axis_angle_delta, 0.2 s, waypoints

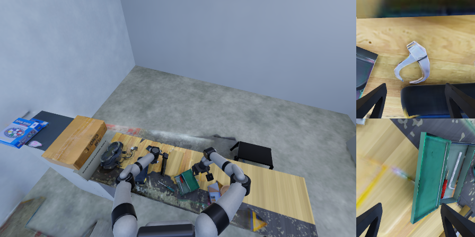R 398 -188 95, -14 30 -94, -39 86 33, 70. L 556 150 41, 3 24 -97, -99 13 0, 69. Camera -70 -44 1184, 68 -2 -73, -4 -100 -2

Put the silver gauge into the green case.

right position: 0.3 -1.3 -0.2; rotation: 0.36 -0.13 -0.92 0.5; gripper: 7.1
left position: 0.2 0.2 -1.2; rotation: -0.02 -0.99 -0.15 0.7; gripper: 7.0
